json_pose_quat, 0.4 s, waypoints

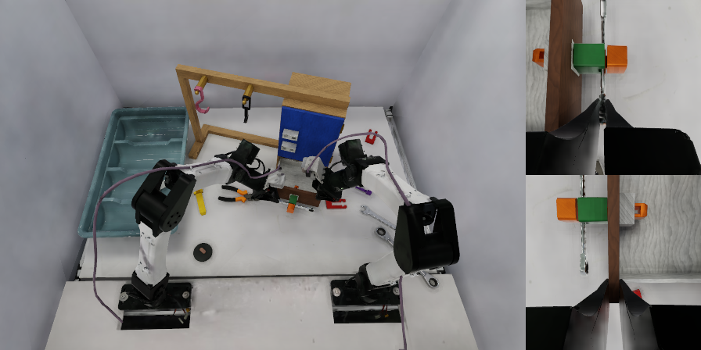R 284 -188 91, 17 60 -78, 96 -27 0, 10. L 288 -57 62, -25 -83 -50, -96 29 -1, 7. Camera -167 10 942, 53 -2 -85, -2 -100 1
{"right": {"position": [0.284, -0.188, 0.091], "rotation": [0.202, -0.753, -0.567, -0.266], "gripper": 0.010}, "left": {"position": [0.288, -0.057, 0.062], "rotation": [0.400, 0.512, -0.697, 0.302], "gripper": 0.007}}

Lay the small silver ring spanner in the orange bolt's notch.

{"right": {"position": [0.283, -0.188, 0.091], "rotation": [0.202, -0.753, -0.567, -0.265], "gripper": 0.000}, "left": {"position": [0.294, -0.052, 0.066], "rotation": [0.393, 0.513, -0.698, 0.308], "gripper": 0.022}}
